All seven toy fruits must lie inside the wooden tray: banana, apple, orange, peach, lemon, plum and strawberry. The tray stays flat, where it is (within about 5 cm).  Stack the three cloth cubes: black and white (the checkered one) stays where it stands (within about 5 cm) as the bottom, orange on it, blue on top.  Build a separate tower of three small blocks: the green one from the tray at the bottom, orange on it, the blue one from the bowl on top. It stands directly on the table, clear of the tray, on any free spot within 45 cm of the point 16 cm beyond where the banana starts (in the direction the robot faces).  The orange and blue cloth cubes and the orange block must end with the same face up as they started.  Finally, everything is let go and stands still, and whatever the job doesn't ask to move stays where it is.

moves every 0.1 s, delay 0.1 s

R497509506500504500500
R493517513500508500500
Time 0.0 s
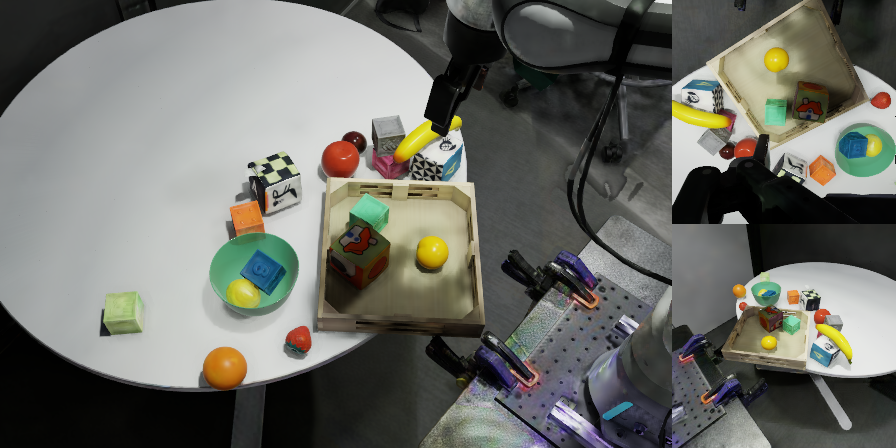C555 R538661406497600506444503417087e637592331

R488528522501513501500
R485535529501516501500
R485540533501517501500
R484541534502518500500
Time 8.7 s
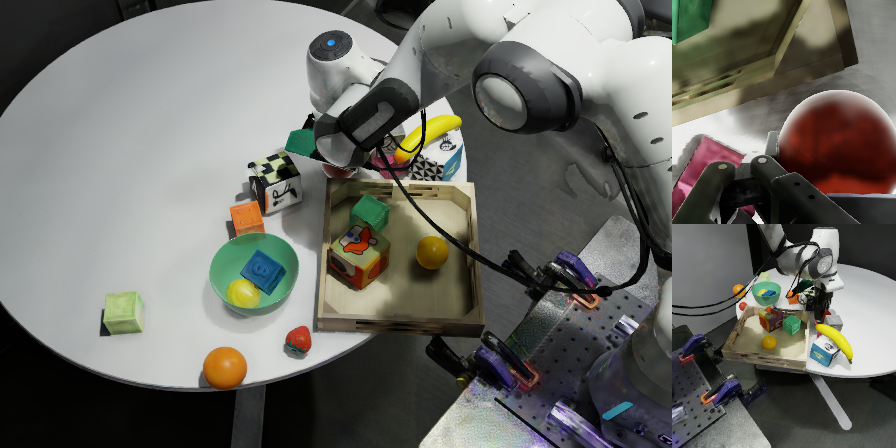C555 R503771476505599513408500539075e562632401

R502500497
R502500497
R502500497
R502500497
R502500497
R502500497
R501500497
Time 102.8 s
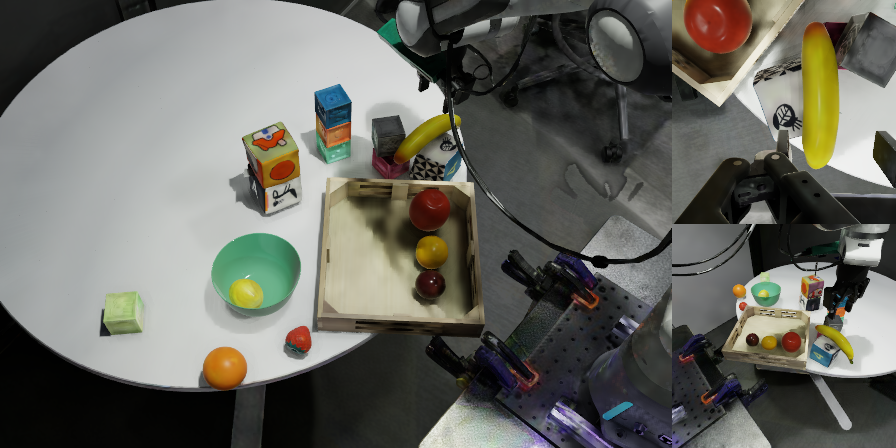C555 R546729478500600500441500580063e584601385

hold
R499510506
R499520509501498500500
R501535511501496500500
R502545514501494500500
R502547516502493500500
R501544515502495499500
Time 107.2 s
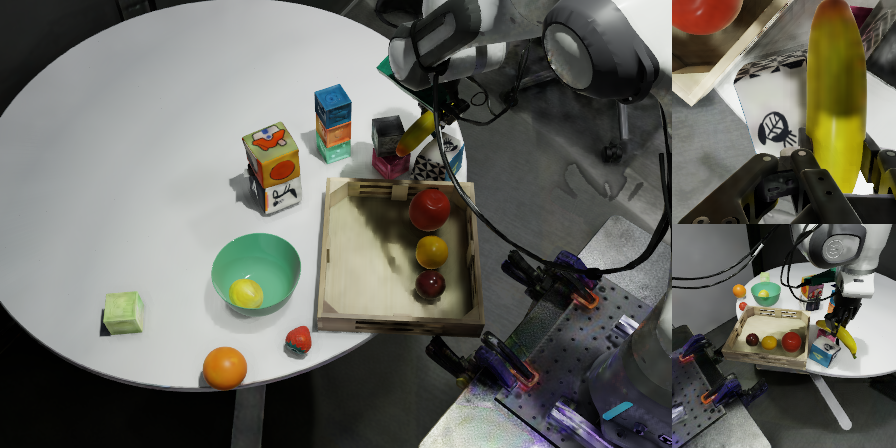C555 R546745480503600502433501574035e578608391

R481461453499496492490
R490477463500498493490
R490488464500499494490
R489494463500499493490
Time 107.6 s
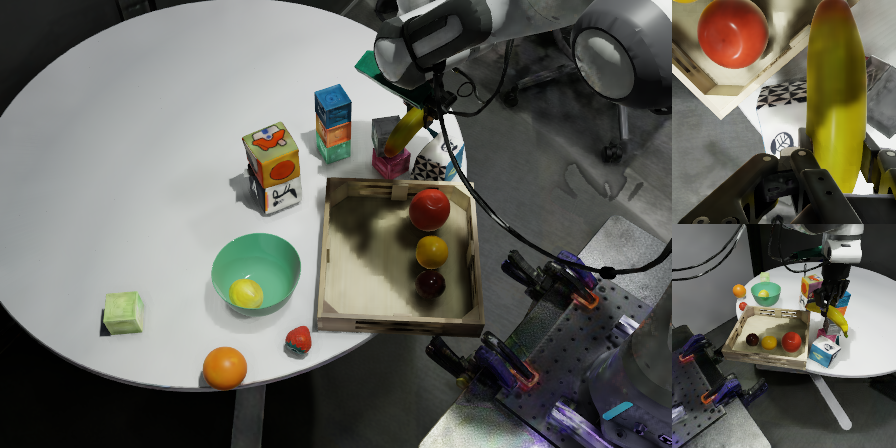C555 R538733470508600502428504569035e580602382

R485496459500499493490
R489496467501500494490
R486496466501499494490
R486497464501499494490
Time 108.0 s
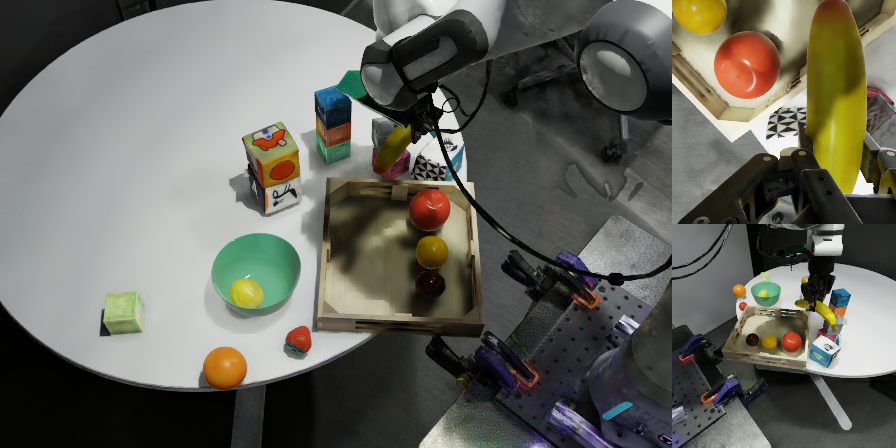C555 R532734461512599502426507567035e579601378

R482498460501499494490
R487497467501500495490
R484501467501499495490
R484504467501499494490
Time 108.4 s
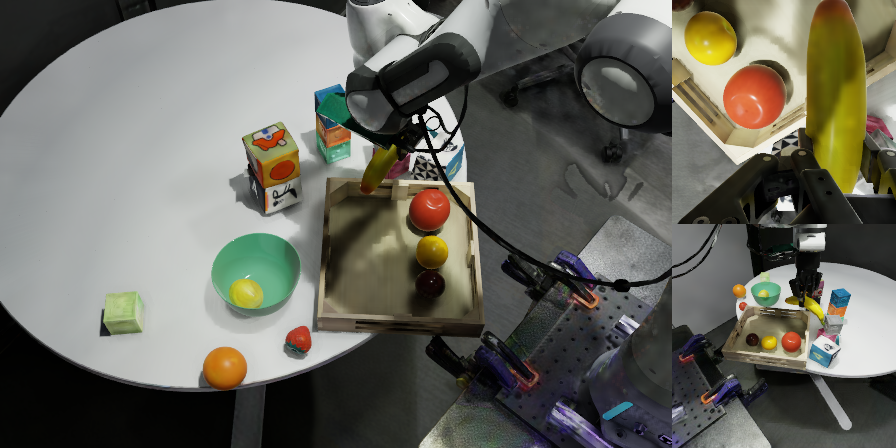C555 R526735452515599503424510564035e577600375

R480507464501498493490
R485506472501499494490
R486516476502498493490
R488526480502498492490
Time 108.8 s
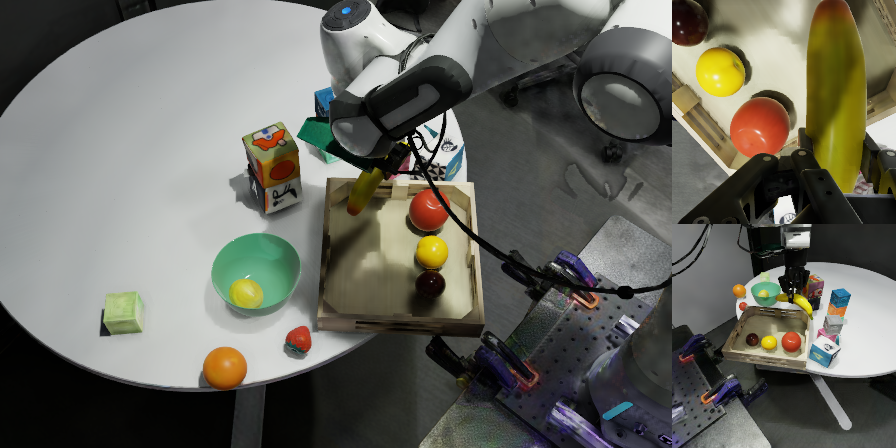C555 R519736442518598504422512561035e574601373

R486534481502497491490
R488529487502499492490
R488534494503498493490
R490537499504498493490
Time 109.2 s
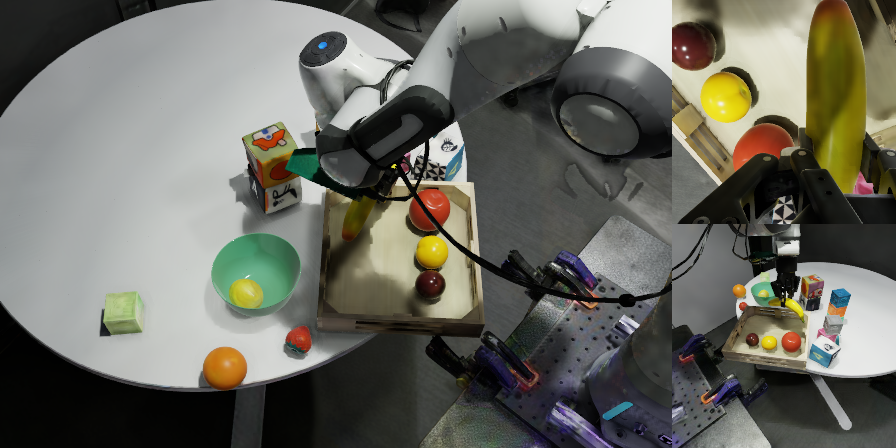C555 R516744435524597504420517558035e569604372

R491540502504498494490
R491535503504499495490
R492532504504499496490
R493527506504499496490
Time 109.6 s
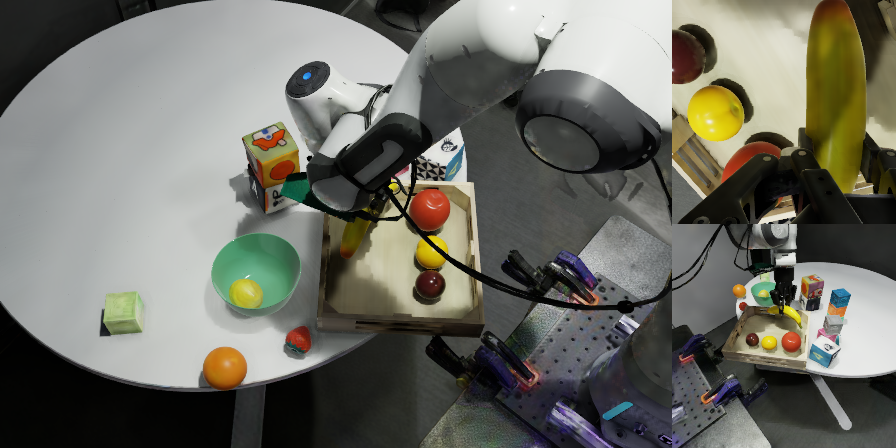C555 R515754434528596505420521556035e562610373

R494523506504499497490
R494519506504500497490
R494517505503500498490
R495515504503501499490
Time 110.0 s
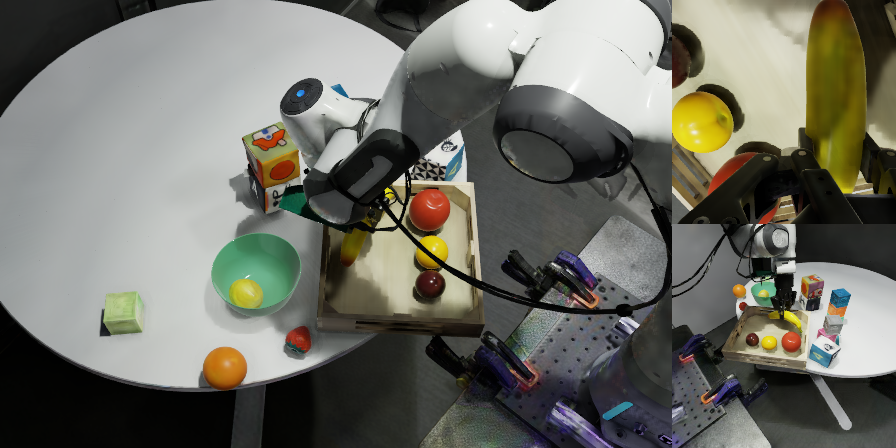C555 R515760434530595506419522554035e558614374

R495514503503501499490
R496513503503501499490
R496511503503501499490
R496509503503502499490
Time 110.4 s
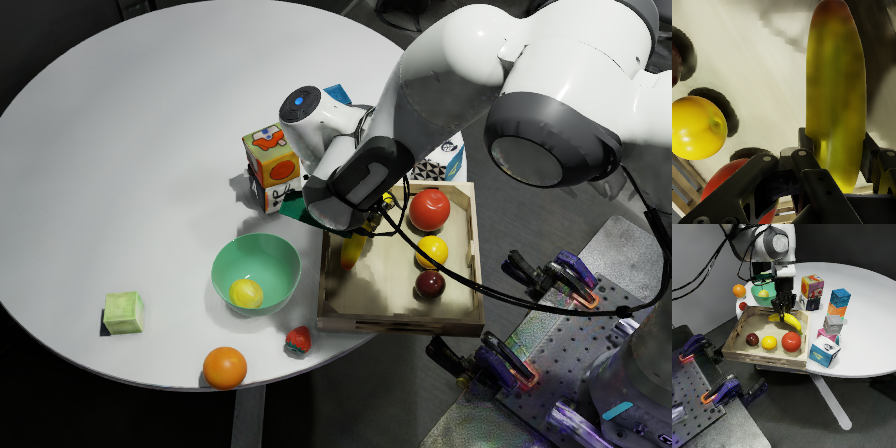C555 R515763434531595506419523554035e556616374

R496507502503502500490
R496506502503502500490
R496505502
R497505501
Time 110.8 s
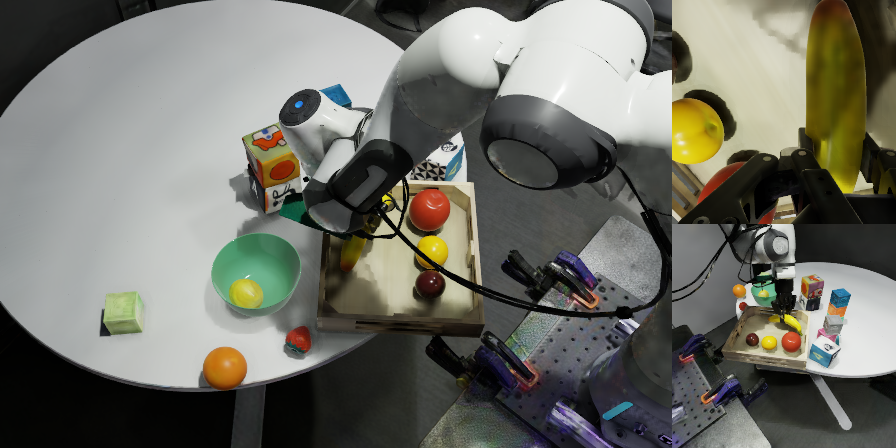C555 R515764434531595507419522554035e556617375

R497504501
R497504501
R497504501
R498504501502501499529
R498504500502501499529
R499503501501501499529
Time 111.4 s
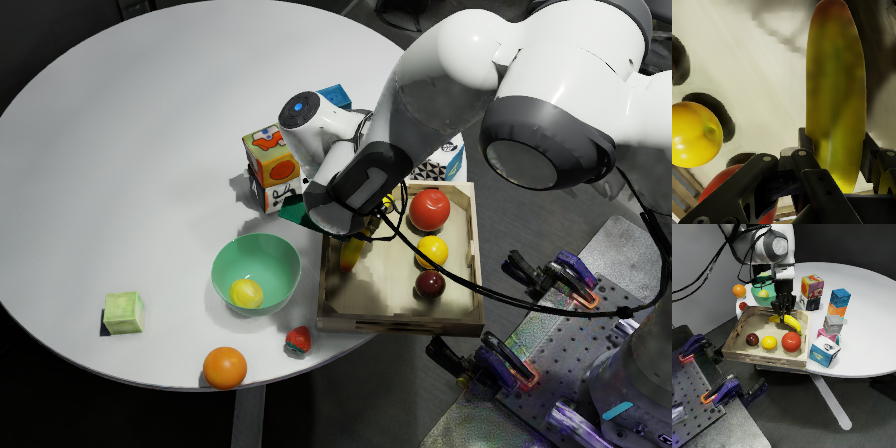C555 R515765434531595508419522555038e555617375

R499502502501500500522
R500500502500500500512
hold
hold
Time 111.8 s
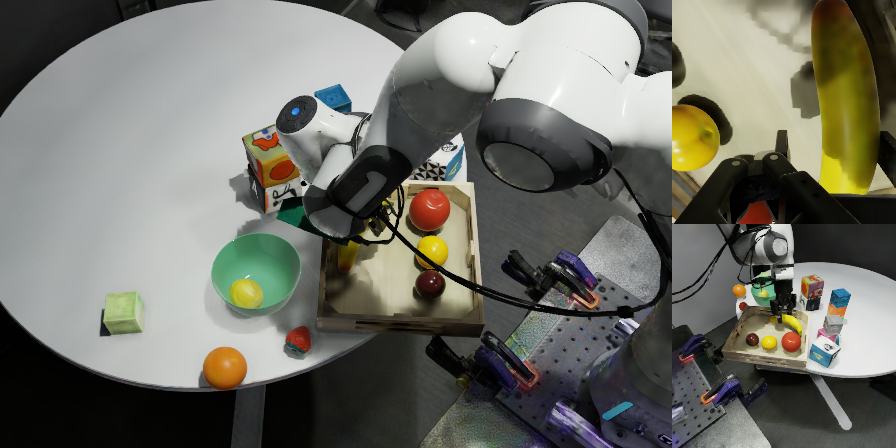C555 R514766434531595509420522556064e555618375

hold
hold
R501490495
R502480491
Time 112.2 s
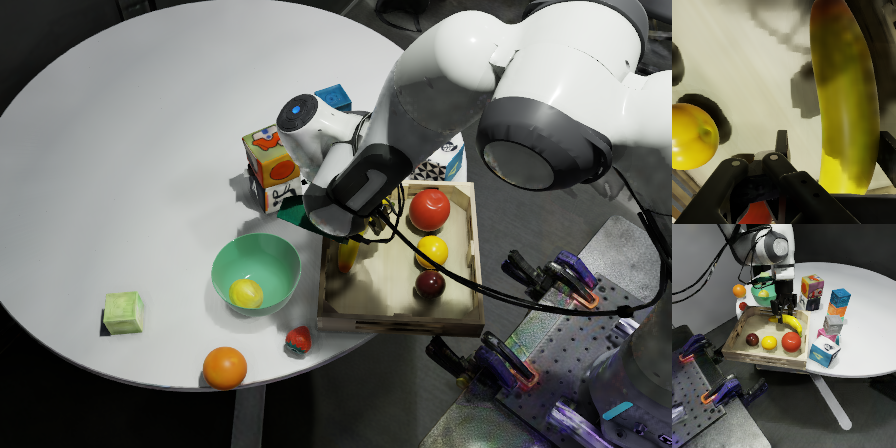C555 R514766435531595508420522556064e555618375

R495473487496502506500
R489467484492505512500
R481465476488507515500
R475466472486507517500
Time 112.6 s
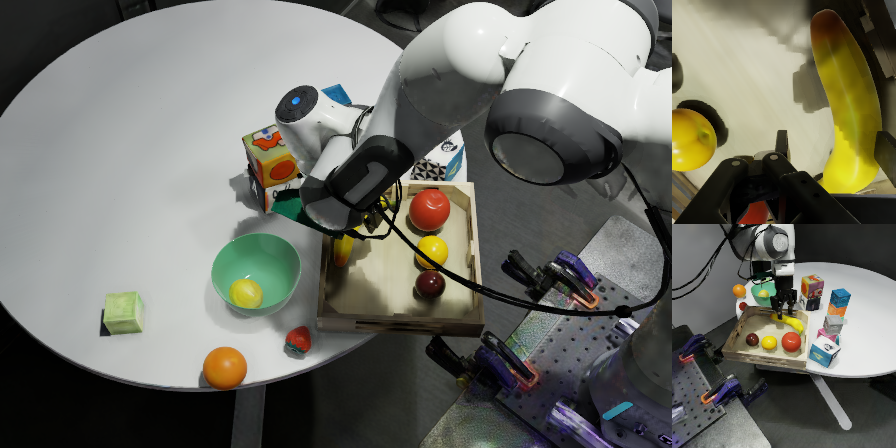C555 R510762433526596506420518558064e557616375

R478472474488505515500
R475477471489504514500
R472481469490503513500
R467483467490503513500
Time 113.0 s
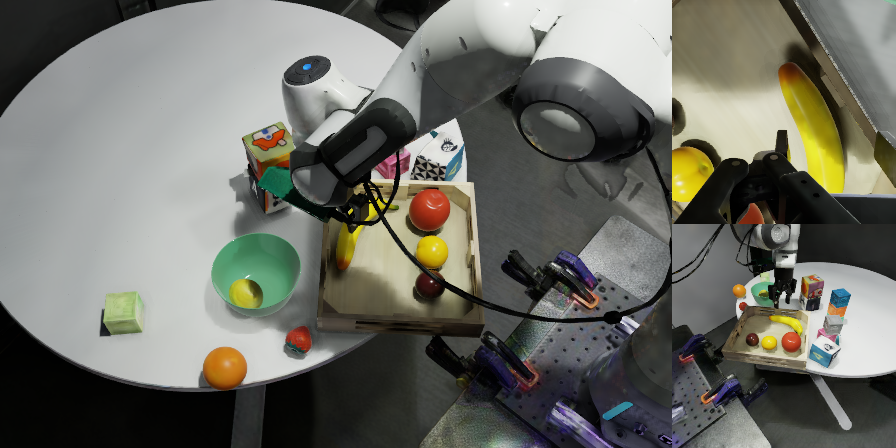C555 R501755428512599494422513562064e563611377

R475487475493501510500
R473487477493502510505
R469488478493502511505
R462487476492503512500
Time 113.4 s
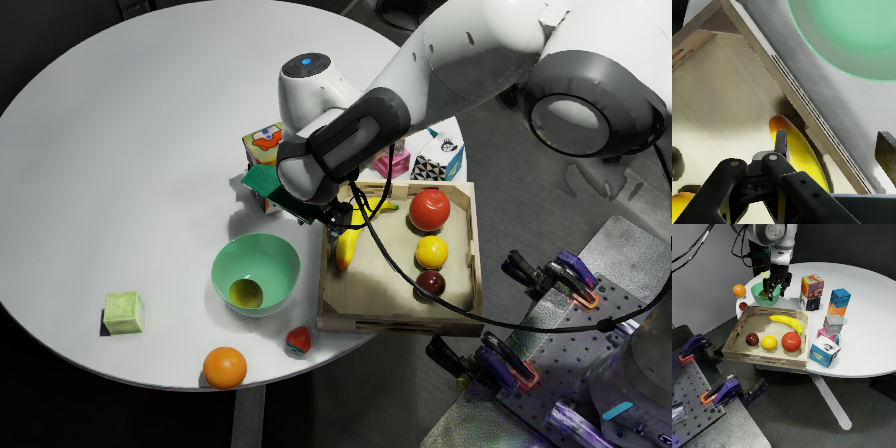C555 R492752421502599487424510564067e564610377

R472490482494502509500
R470492481493502510500
R469495481493503511500
R468497480492503512500
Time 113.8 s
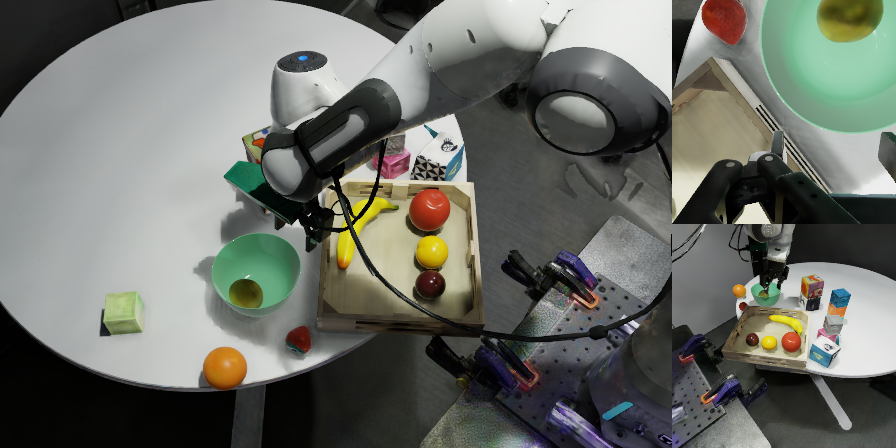C555 R482749415492598481425507566069e564610378

R472499483493502511500
R476503486493502510500
R480506489494502510500
R482508491494502509500
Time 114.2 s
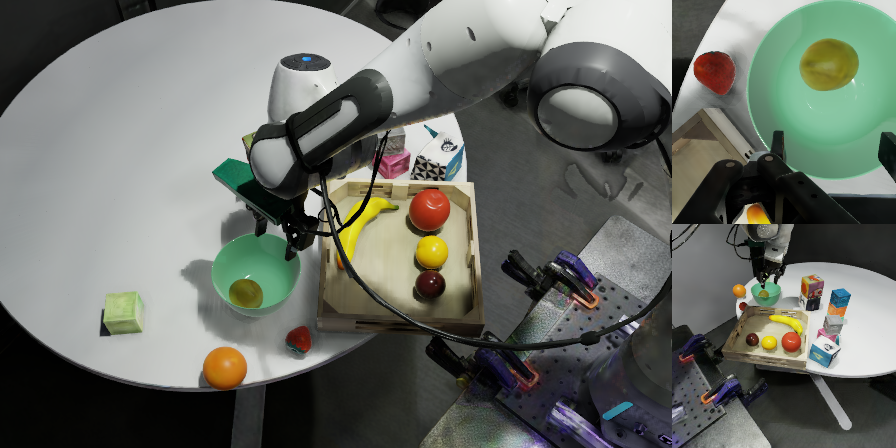C555 R474747410482595475427504569069e564611379

R485508492495502508500
R487508493496502507500
R489507494497501507500
R490507494496501507500
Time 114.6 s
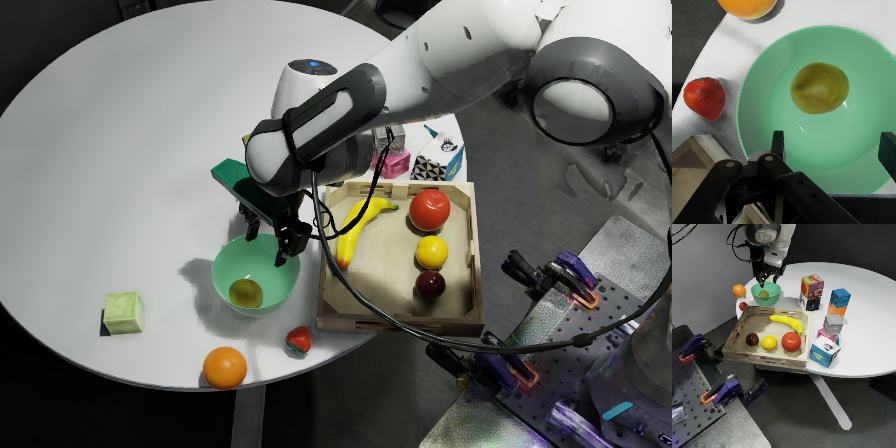C555 R470749408475592471429502571069e564612381

R491508494496502507500
R493509495496502507500
R495508497497501505500
R497507498498500504500
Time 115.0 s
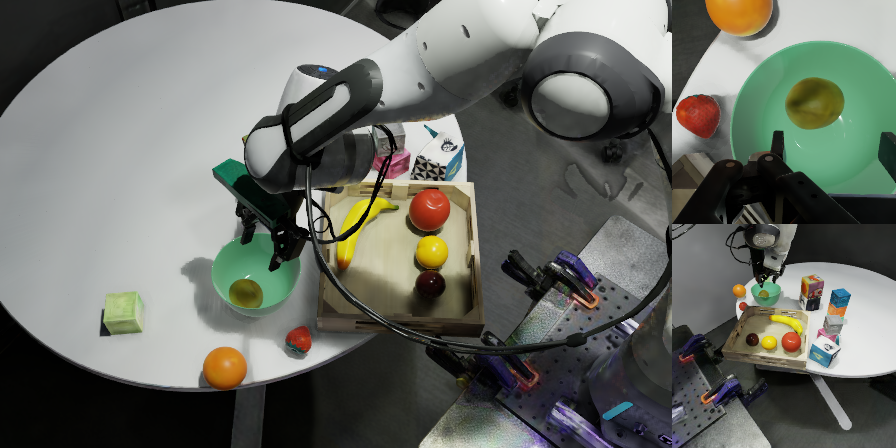C555 R468750407469590469431501572069e564613383

R498505498
R498504498
R498504497
R499504497
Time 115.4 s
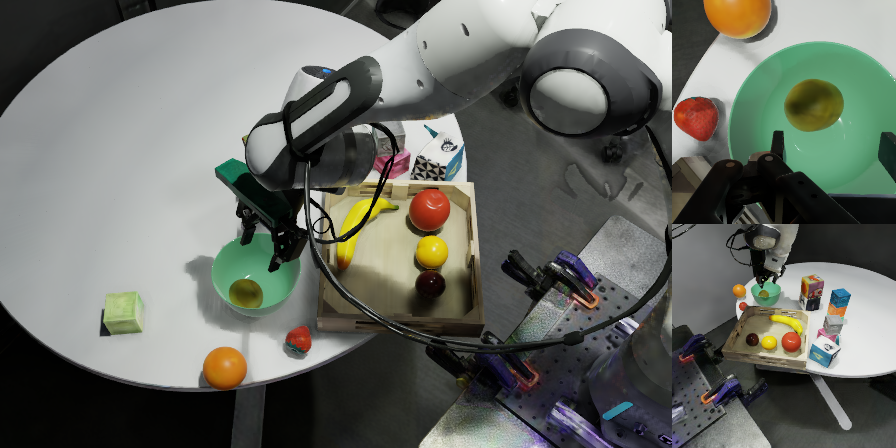C555 R468750407467589467431501572069e564614385

R499504498
R500503499
hold
hold
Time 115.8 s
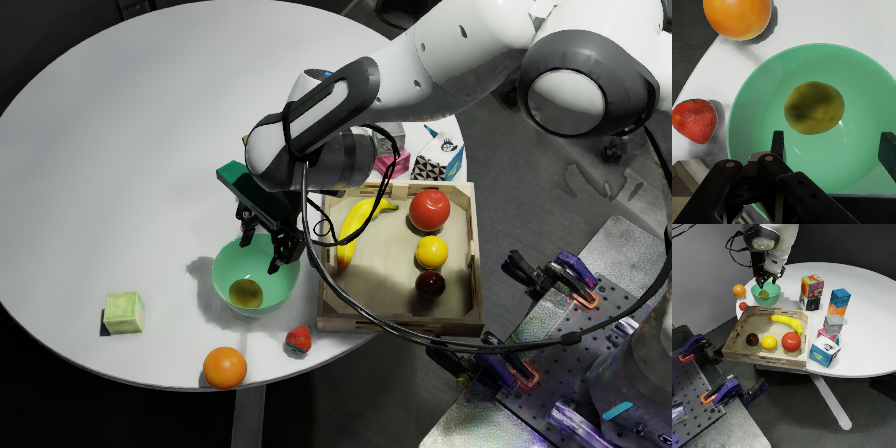C555 R467751406466588467431500572069e564615385

hold
hold
R495507497503499497500
R489515495505497495500
R486527491507496493500
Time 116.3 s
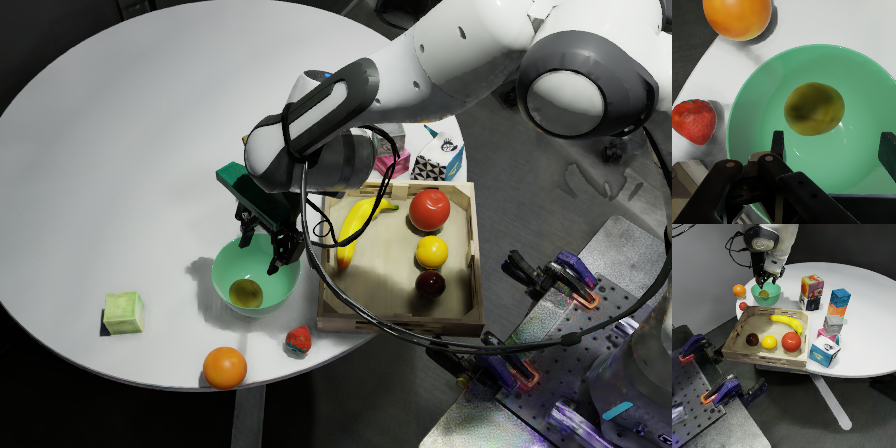C555 R467752406466588468430500571069e563615384

R485535490507496492500
R489533493506498493500
R491531496504500494500
R493527500502501496500
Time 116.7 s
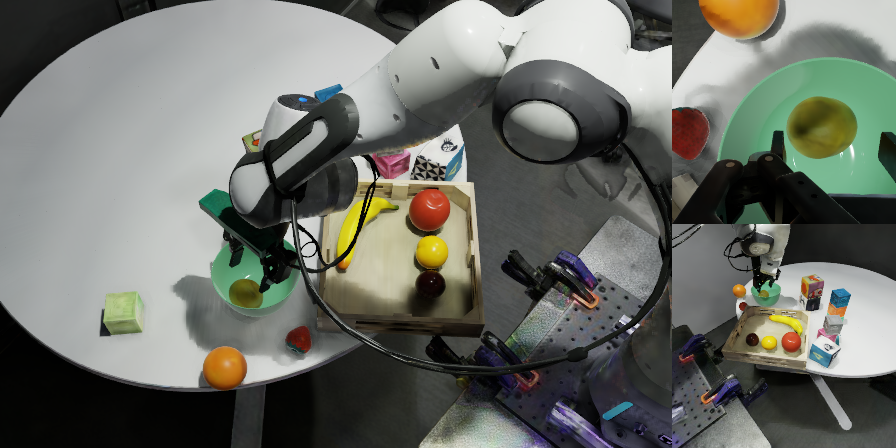C555 R463759401472592471426499568069e557620382

R495522502502501497500
R496519503501502497500
R497516503501501498500
R497513502
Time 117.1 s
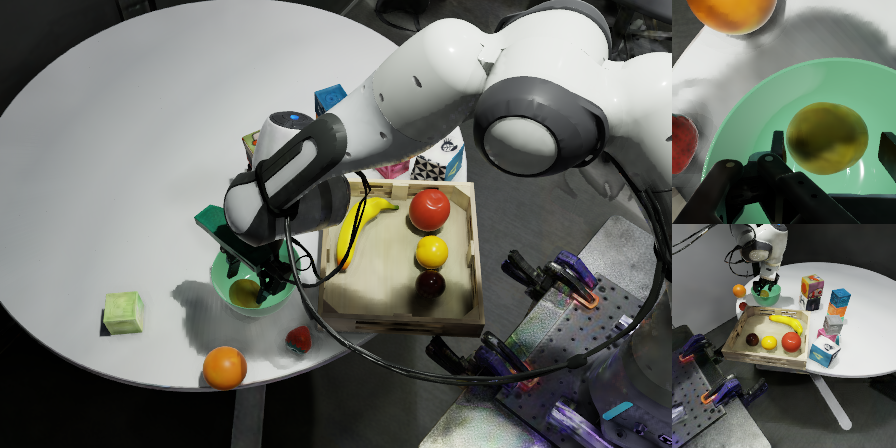C555 R461766400473592472426499567069e553625382

R498512501
R498511500
R498509500
R499507500
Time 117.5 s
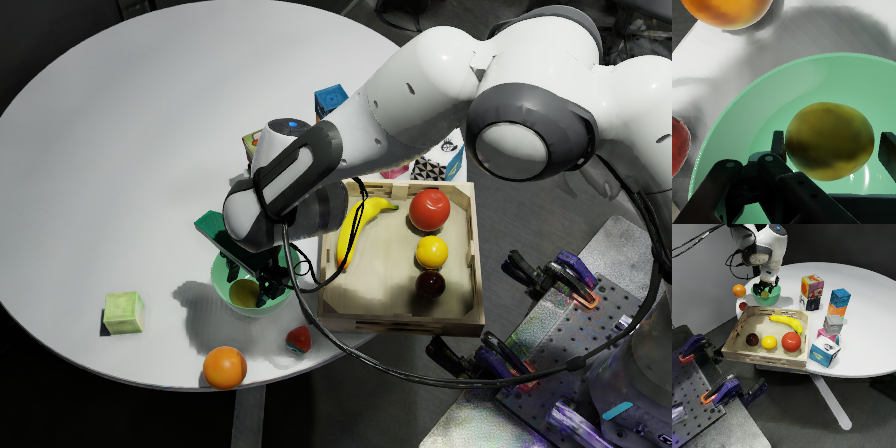C555 R461769400474592472426499568069e552627382

R499505500
R499503500
R500502500
hold
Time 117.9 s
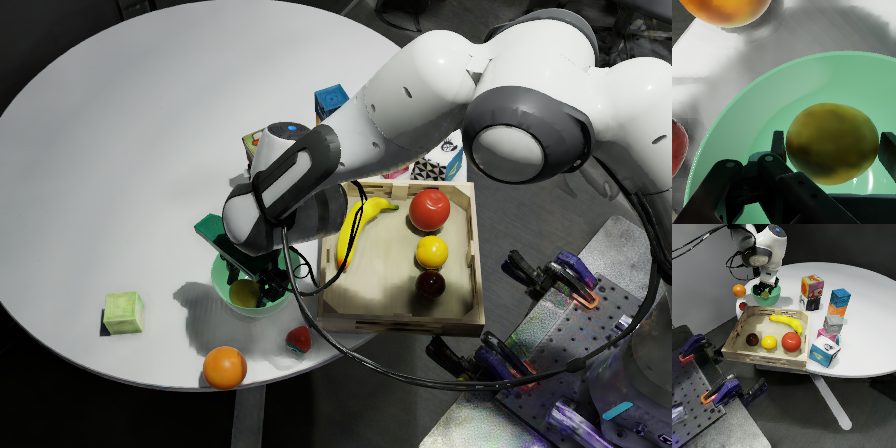C555 R461770399474592472426499567069e551628382

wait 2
R500502500
R501501500500501499460
R501501500500501499460
R501500500500501499460
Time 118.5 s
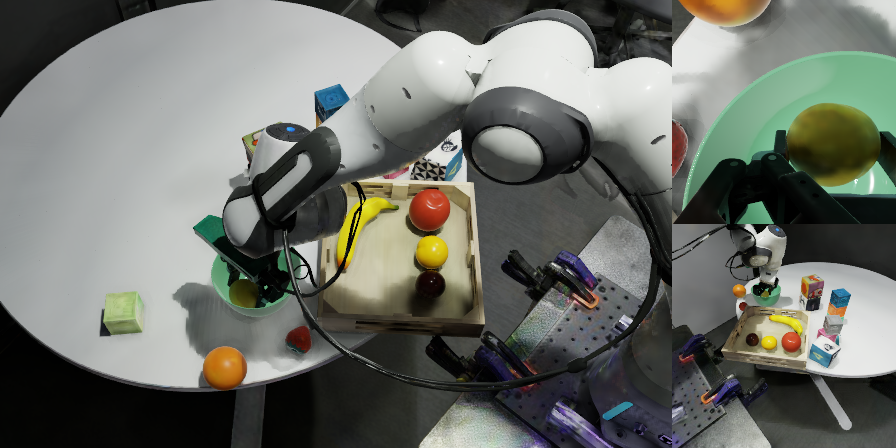C555 R461771399475593473426500568064e551628382

R501500500500501500460
R501500500500500500460
R501500500500500500460
R505493498
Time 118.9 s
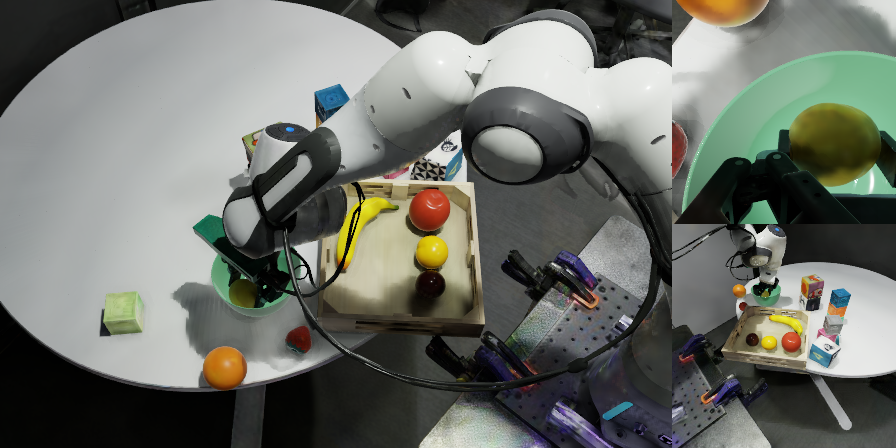C555 R461771399475593473427500568061e551628382

R509485497
R510476497
R511467496501499499490
R516451496502497498490
R522439495503496497490
R538433495503494495490
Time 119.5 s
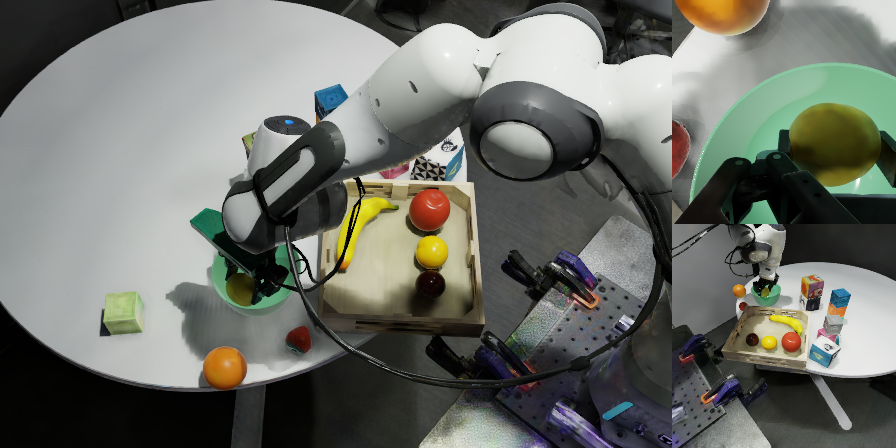C555 R460765400474593475426498568061e553624381

R553431494504493494490
R550448494503495495490
R556461494502496495490
R559472493502496495490
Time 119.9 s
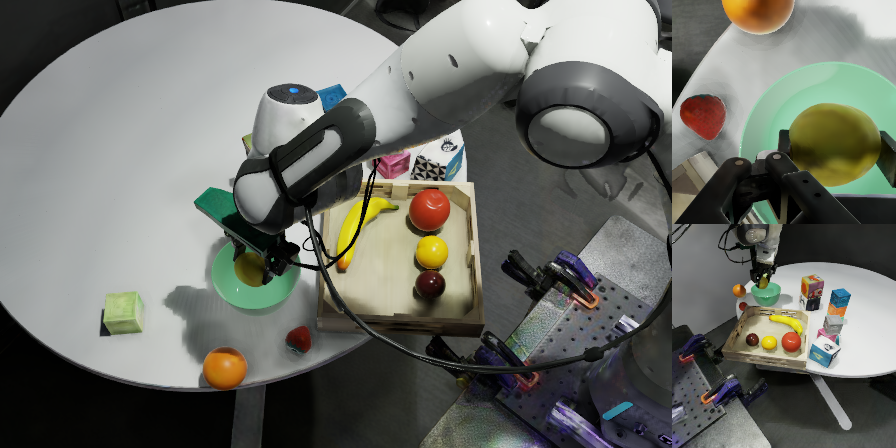C555 R467749400478595477423497564061e561612376

R562479494502495495490
R565481494502494495490
R566482494502494496490
R565482494502493497490
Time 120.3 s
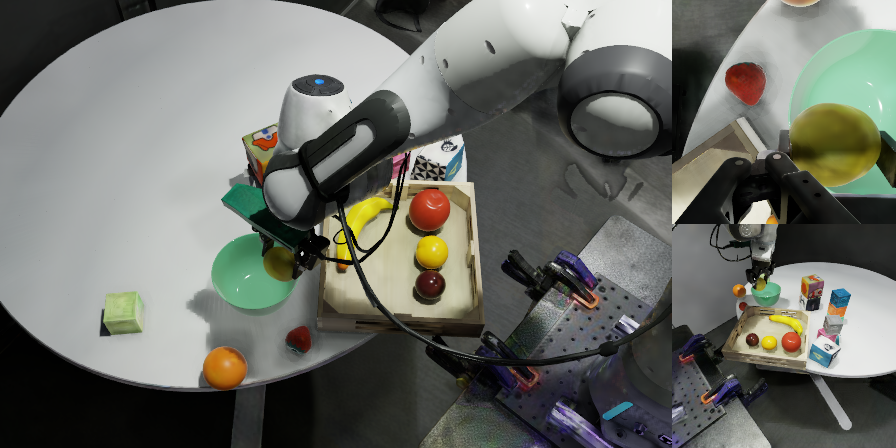C555 R480745400482596479421499562061e568605372

R565487496503493498490
R565491497504492498490
R560494499504492498490
R555506500504492498490
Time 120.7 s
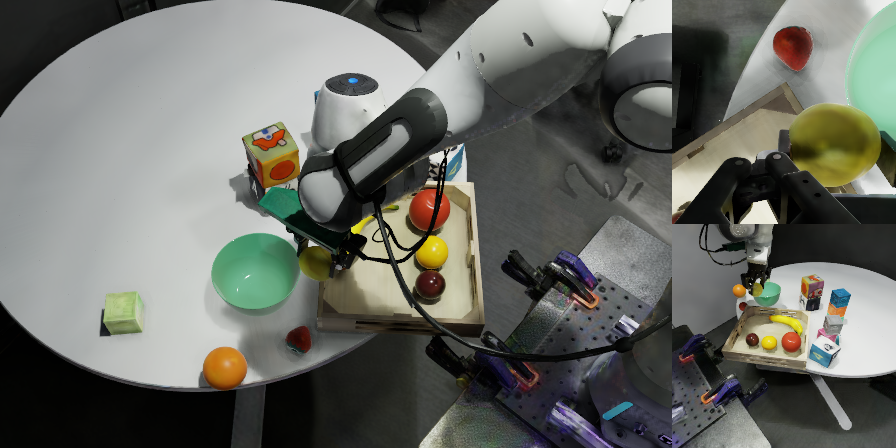C555 R495744400487597481419500558061e575600370

R549516500504492498490
R544522501504492498490
R535531501504492498490
R526536502504492498490
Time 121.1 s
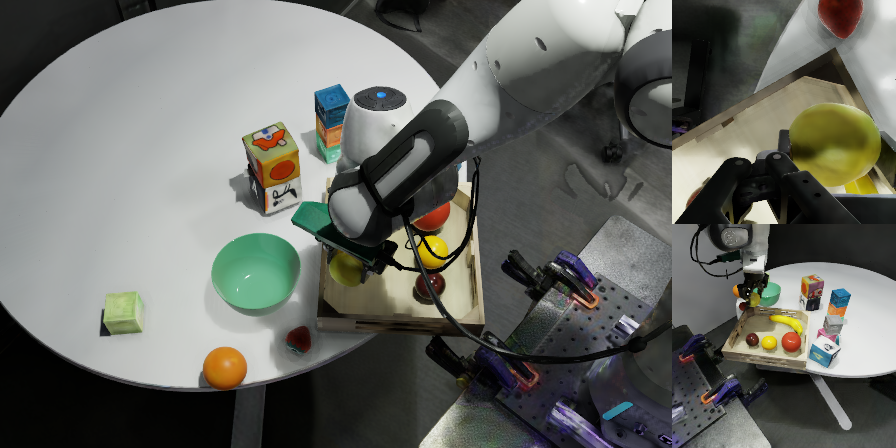C555 R507750400490598484416500554061e577598369

R518538503503493498490
R512531502502494499490
R507527501502495499490
R503521501501496500490
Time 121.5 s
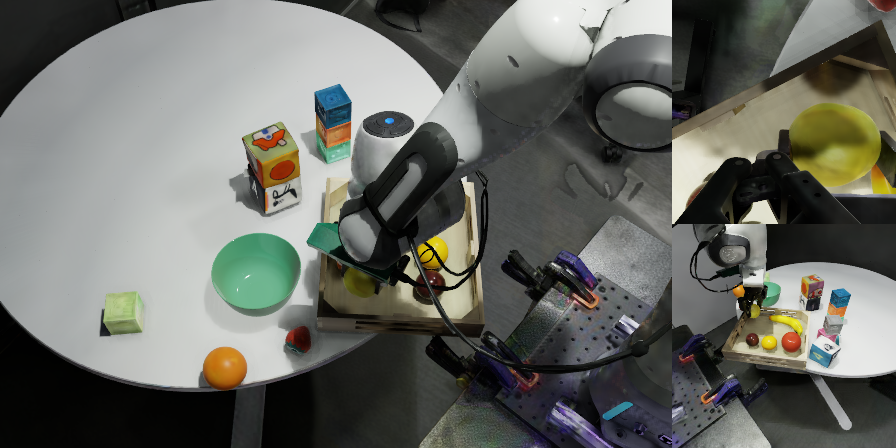C555 R512760400493599487414501550061e572602372

R500518502501496501490
R499513502500496501490
R500512502500497501490
R500510502
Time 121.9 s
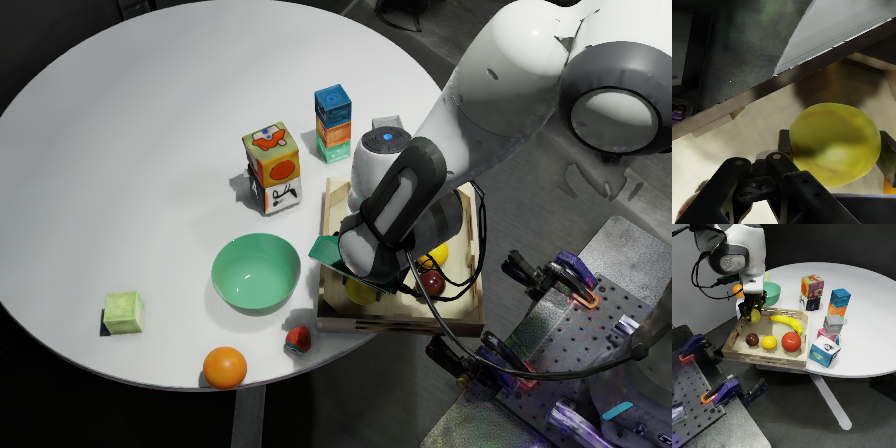C555 R513765400494599489413500549061e568605374

R501510503
R501509502
R502507502
R502505502
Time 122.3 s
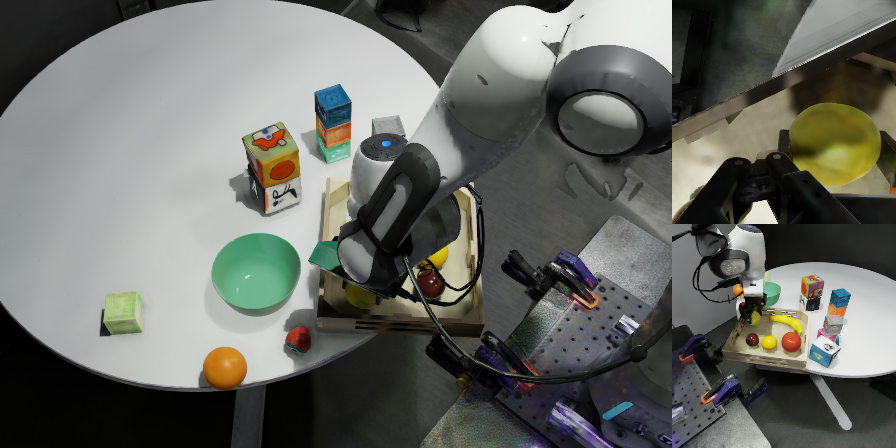C555 R513768400495599489413500549061e566607375

R502503502
R501502502
R501501502
R501500502
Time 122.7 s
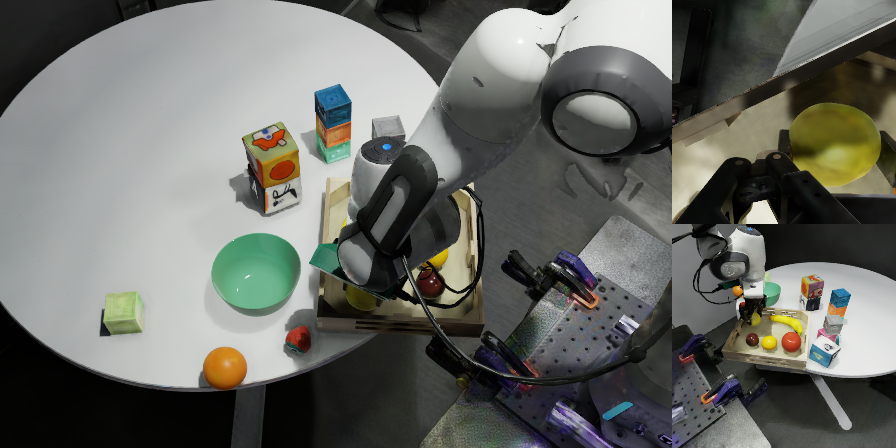C555 R513769400495599489413500549061e565608375

R502500502
R502500502
R502500502499498501517
R502500501499498501517
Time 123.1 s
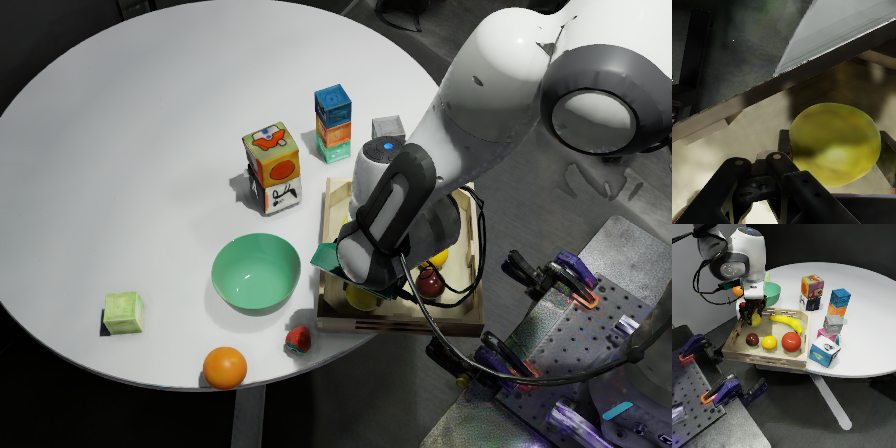C555 R513769400494599489412500548061e565608376

R501500500500499500517
R501500499500499500511
hold
hold
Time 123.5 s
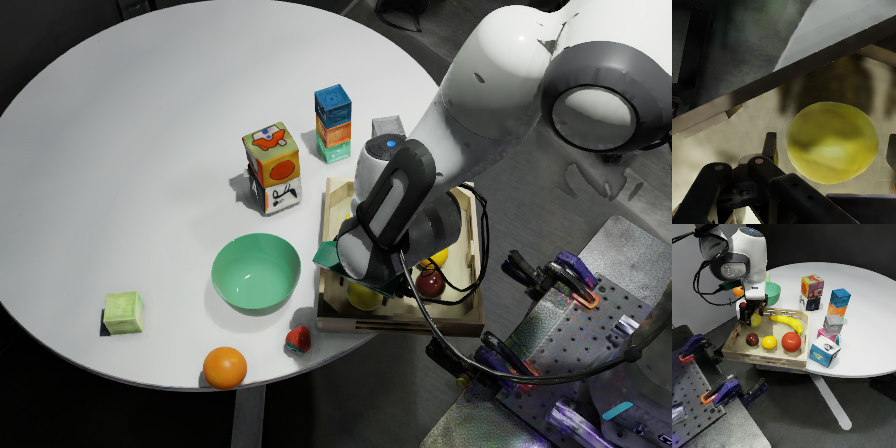C555 R513769400493599488412500547078e566608376

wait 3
R506490498
R511480497
R508462495502494499500
R504446494504487498500
R492444485505483498500
R483449476505484498500
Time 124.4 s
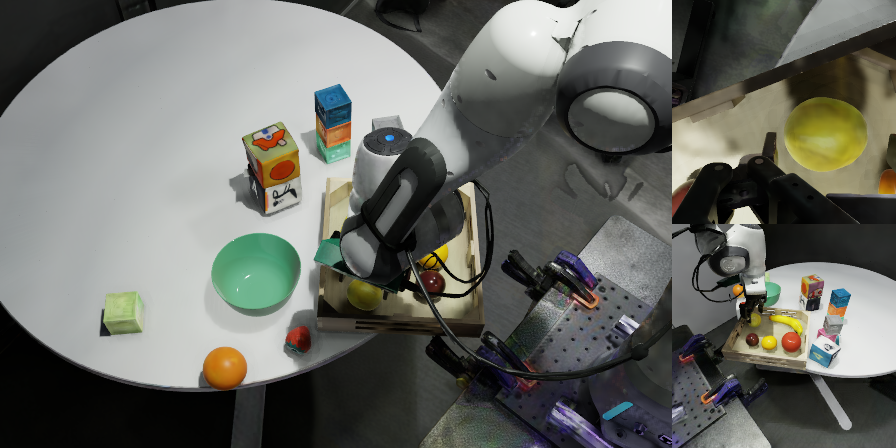C555 R512763401494599490408499539078e569605373

R481460472504486497500
R478475471504488497493
R475485473504490496493
R470491475504491497500
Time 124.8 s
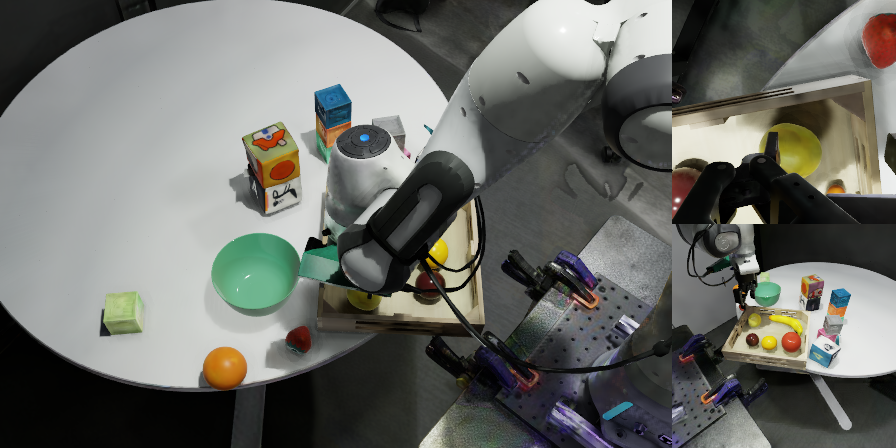C555 R504753392496600494403497523074e573600365

R477494484503495497500
R476498487503496497500
R478502490503496496500
R478503491503496496500
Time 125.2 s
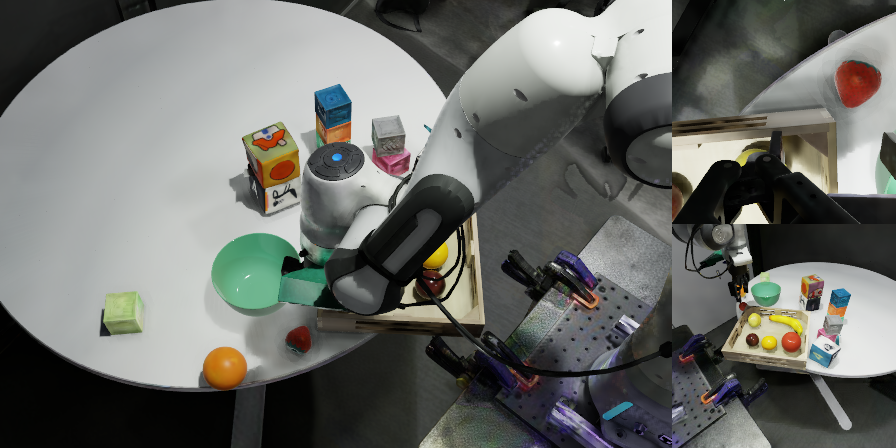C555 R496751385496600496401497514071e571600362

R479504491503496496500
R482503493503497496500
R488502497502499497500
R490502499502500497500
